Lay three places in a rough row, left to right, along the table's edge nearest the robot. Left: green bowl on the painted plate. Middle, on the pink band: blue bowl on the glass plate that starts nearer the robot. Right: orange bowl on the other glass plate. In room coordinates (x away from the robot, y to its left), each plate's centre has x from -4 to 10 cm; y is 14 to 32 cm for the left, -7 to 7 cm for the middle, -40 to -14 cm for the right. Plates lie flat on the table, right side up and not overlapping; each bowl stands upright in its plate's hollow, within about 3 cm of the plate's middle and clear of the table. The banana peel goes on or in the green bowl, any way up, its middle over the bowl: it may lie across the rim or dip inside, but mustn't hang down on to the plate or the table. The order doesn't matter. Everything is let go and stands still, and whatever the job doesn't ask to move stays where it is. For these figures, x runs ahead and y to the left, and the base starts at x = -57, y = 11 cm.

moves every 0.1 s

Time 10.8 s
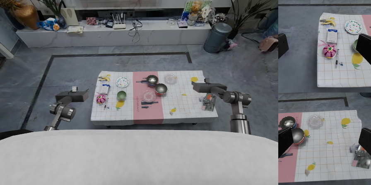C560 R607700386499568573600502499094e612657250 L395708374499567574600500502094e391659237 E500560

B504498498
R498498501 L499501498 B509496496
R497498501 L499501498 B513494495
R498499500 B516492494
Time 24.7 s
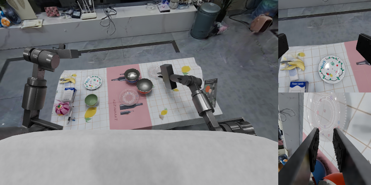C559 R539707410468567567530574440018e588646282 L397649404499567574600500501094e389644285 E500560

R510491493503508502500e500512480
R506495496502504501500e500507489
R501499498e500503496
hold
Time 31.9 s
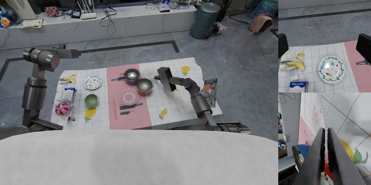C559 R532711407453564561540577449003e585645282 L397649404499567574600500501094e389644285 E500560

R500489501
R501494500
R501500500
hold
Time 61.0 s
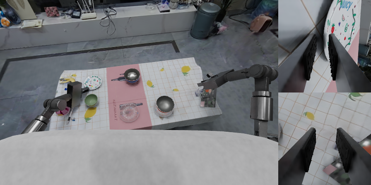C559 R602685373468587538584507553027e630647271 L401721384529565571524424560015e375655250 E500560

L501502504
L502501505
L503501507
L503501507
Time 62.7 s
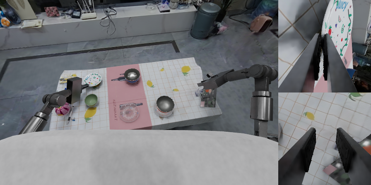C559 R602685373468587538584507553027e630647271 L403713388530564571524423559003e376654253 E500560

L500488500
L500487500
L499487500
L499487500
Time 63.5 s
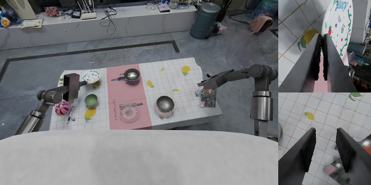C559 R602685373468587538584507553027e630647271 L403702388530564571524423559003e375654253 E500560

L499487500
L500487500
L500491500
L500497500
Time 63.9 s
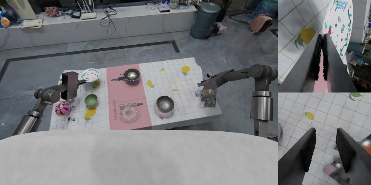C559 R602685373468587538584507553027e630647271 L403698387530564571525423559003e374654253 E500560

hold
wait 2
L499501498499501500498e500500500
L500503491498502501498e502502497
L501505482496504501498e507504493
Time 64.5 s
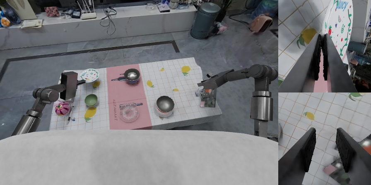C559 R602685373468587538584507553027e630647271 L403698385530566569527425560003e375654252 E500560

L503506473495507501498e511505490
L506507464494510500498e514506486
L509505456494512499498e516506484
L512501450495515499498e518506482
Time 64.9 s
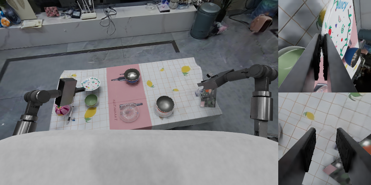C559 R602685373468587538584507553027e630647271 L405700368541572557539430560003e381656246 E500560

L516498445497518498498e520506482
L518494443499519497498e520505481
L519490442500519497498e520504481
L519487443502519497498e520503483
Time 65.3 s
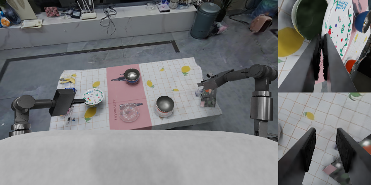C559 R602685373468587538584507553027e630647271 L413696343558570542553429547003e389658238 E500560

L518486446504519497498e519503484
L515486452505517497498e516502486
L512488460505514497498e513501488
L509491470504511498498e510501492
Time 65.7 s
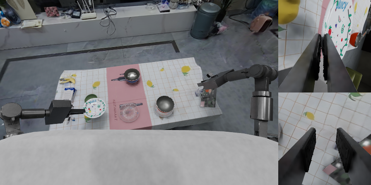C559 R602685373468587538584507553027e630647271 L418691324569565531559424527003e396659233 E500560

L506495482502506499498e506501496
L502498494e502501498
hold
hold
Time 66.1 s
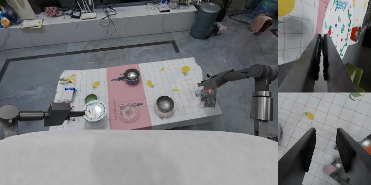C559 R602685373468587538584507553027e630647271 L419690321571564530560423525003e397659231 E500560

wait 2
L501506500
L501512499
L500515499
L500515500
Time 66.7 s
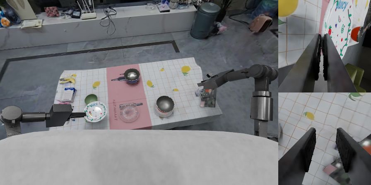C559 R602685373468587538584507553027e630647271 L419694321570564530560423524003e398659230 E500560

L500514500
L500514500e507501502
L500511500e507501503
L500511499
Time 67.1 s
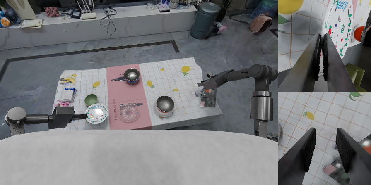C559 R602685373468587538584507553027e630647271 L420700320571564529560424524003e400659230 E500560

L500513499
L500514500
L500514500
L500514500
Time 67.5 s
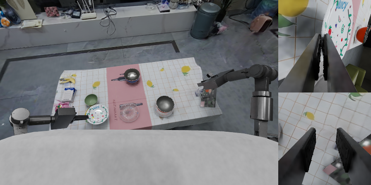C559 R602685373468587538584507553027e630647271 L419705321570564530560423524003e400659229 E500560

L500514500
L500511500
L500511500
L500513500500500499498
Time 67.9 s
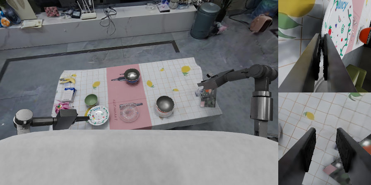C559 R602685373468587538584507553027e630647271 L420710321571564530559423524003e400659229 E500560

L500514499
L500514500
L500514500
L500514500
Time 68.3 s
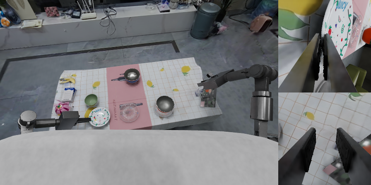C559 R602685373468587538584507553027e630647271 L420716321571564530559423524003e400659229 E500560

L500511500
L500507500
L500506500
L500504500499500500514
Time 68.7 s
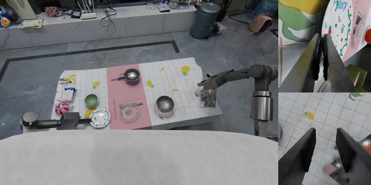C559 R602685373468587538584507553027e630647271 L420720321571564530559423525007e400659229 E500560

L500501500500500500513
hold
hold
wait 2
L496497498
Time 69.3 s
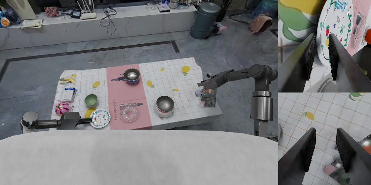C559 R602685373468587538584507553027e630647271 L420720321571564530559423525016e399659229 E500560

L491493497
L491493497
L496491498
L499488499
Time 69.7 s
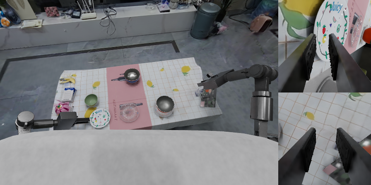C559 R602685373468587538584507553027e630647271 L417716320571564530559423524016e398659229 E500560

L500491500
L500491500500501500516
L500488500499500500516
L500491500
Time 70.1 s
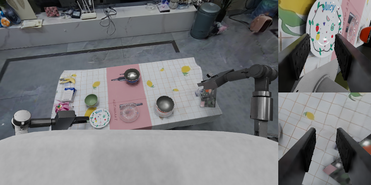C559 R602685373468587538584507553027e630647271 L417711320571564529559423525032e398659229 E500560

L500497499
hold
hold
hold
L497501506503502502500e496500502
